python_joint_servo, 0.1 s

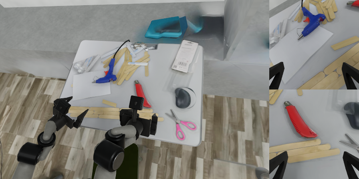R joints -3 -8 5 -112 -20 73 -14, 583 -222 104, 68 -5 -74, -7 -100 1, 89. L joints 6 3 -15 -114 -31 44 -23, 585 72 94, 83 -24 -51, -43 -85 -29, 89. Camera 436 -351 729, 35 26 -90, 19 -96 -20
right.servo_j([-0.057, -0.145, 0.087, -1.954, -0.351, 1.281, -0.239])
right.gripper.move(0.089)
left.servo_j([0.112, 0.048, -0.270, -1.996, -0.533, 0.766, -0.399])
left.gripper.move(0.089)

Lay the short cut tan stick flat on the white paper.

right.servo_j([-0.065, -0.111, 0.105, -1.980, -0.341, 1.300, -0.269])
right.gripper.move(0.090)
left.servo_j([0.105, -0.009, -0.272, -1.953, -0.533, 0.782, -0.364])
